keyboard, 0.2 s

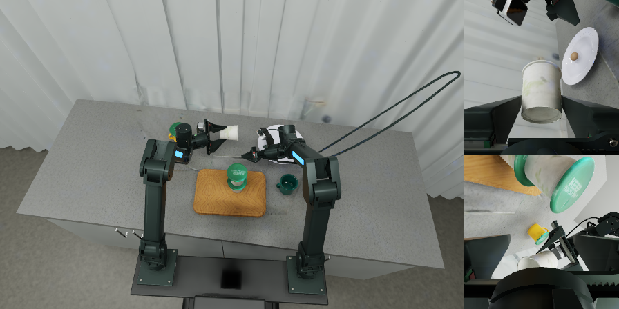R 72 975 558, -81 56 17, -56 -67 -48, 85. L -32 969 664, 90 16 41, -1 94 -34, 58. Camera 1169, 0 87 50, 100 0 0

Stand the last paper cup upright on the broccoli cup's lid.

R> d1 w15 k5 e5 j5 L> x2
